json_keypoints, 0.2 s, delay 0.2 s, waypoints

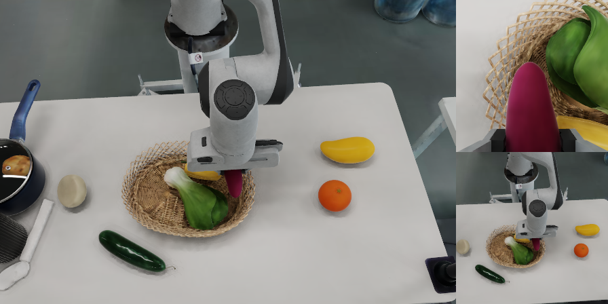R 566 78 85, 0 0 -100, 2 -100 0, 40. Camera 932 50 874, -46 2 -89, 5 100 0
{"arm": {"points": [566.1, 78.5, 205.2, 565.4, 107.9, 85.1, 566.3, 48.3, 85.2]}}

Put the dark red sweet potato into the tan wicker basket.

{"arm": {"points": [575.8, 78.0, 167.2, 575.4, 104.9, 47.1, 576.1, 50.3, 47.2]}}
